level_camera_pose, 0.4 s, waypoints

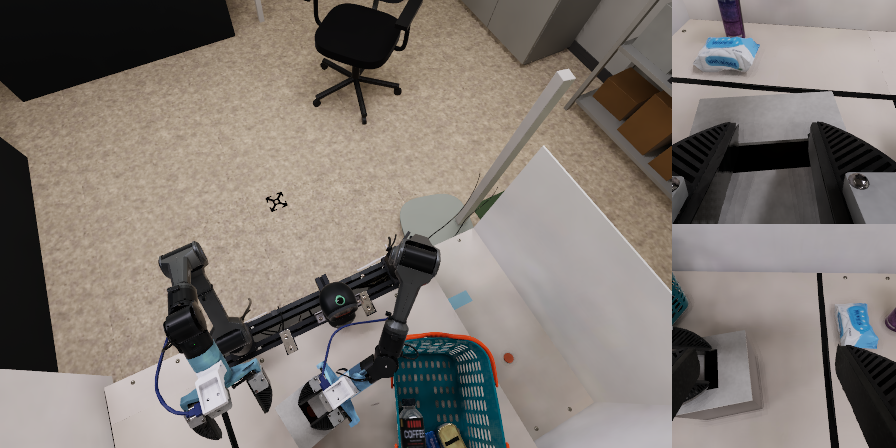R -198 861 -53, 37 62 -69, -89 1 -46, 93. L -66 1032 -47, -77 43 -47, -53 0 85, 47. Camera 1352, 0 91 42, 100 0 0
R450715237537562431411501454093 L484758238423543453447500585047

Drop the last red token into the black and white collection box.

L518738241438547437428499570048
